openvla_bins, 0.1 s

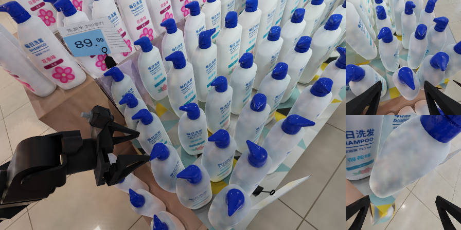R 120 262 363, 49 -29 82, 80 -21 -56, 99. L -72 67 373, 82 -4 57, 45 67 -60, 64. Camera 597, -21 -56 -80

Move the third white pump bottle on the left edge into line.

128 128 128 128 128 128 253 127 129 128 128 128 127 167
